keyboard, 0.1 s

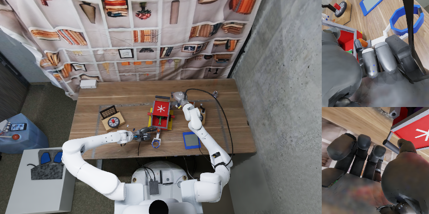R 92 1191 762, -23 94 26, -14 24 -96, 36, tips -52 -135 240, -49 -183 239, -11 -127 173, 11 -126 167, 23 -134 140. L -39 1292 570, 100 -2 8, 2 100 0, 33, tips -74 143 220, -72 186 221, -32 149 128, -13 151 125, 2 165 111. Camera 1419, 0 86 51, 100 0 0

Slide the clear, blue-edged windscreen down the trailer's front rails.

R> f1 z3 L> a7 f6 s13 i1 e7 l1 z3
